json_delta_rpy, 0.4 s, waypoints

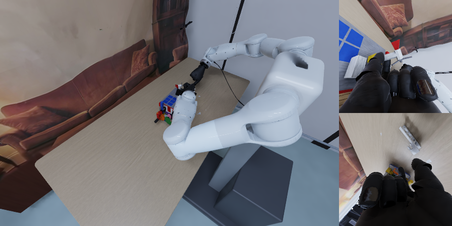R 491 -305 94, -9 4 -100, -30 -95 -1, 34, tips 5 -128 191, 5 -169 194, -6 -136 119, 4 -135 105, 26 -135 103. L 492 -87 163, 78 -5 -62, -6 -100 -1, 11, tips 23 141 186, 22 164 183, -2 143 106, 14 142 90, 40 133 86. Camera 75 610 843, 39 -54 -75, -81 -59 0

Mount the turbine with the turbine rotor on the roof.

{"right": {"position": {"x": 1.0, "y": -11.7, "z": -16.7}, "rotation": {"roll": 0.2, "pitch": 2.0, "yaw": -2.8}, "grip": 0.41, "thumb": {"thumb_x": 0.4, "thumb_y": -0.2, "thumb_z": -0.2}, "index": {"index_x": 0.2, "index_y": 0.4, "index_z": -0.2}}, "left": {"position": {"x": -1.3, "y": 0.5, "z": -1.0}, "rotation": {"roll": 0.2, "pitch": 0.0, "yaw": 3.7}, "grip": 0.00, "thumb": {"thumb_x": -0.4, "thumb_y": 0.2, "thumb_z": 0.1}, "index": {"index_x": -0.2, "index_y": 0.6, "index_z": 0.5}, "little": {"little_x": -0.1, "little_y": 0.1, "little_z": -0.1}}}
